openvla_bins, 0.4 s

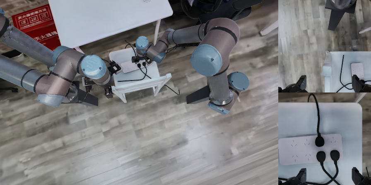R 20 -243 1213, 1 18 98, 98 -22 3, 88. L -157 -37 827, 0 17 98, -21 -96 17, 87. Camera 1739, -1 -17 -98

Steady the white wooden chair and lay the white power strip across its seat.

128 128 128 128 128 128 255 128 128 127 128 128 128 255
